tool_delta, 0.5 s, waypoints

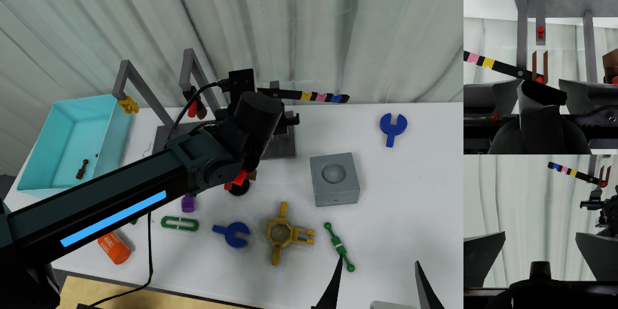R 75 441 69, 17 5 98, -98 0 17, 85. L -80 481 386, 5 51 86, -100 -1 6, 54. Camera 705, -22 84 50, 97 26 0

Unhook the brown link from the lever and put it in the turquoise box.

R500500500 L500499550499497499501
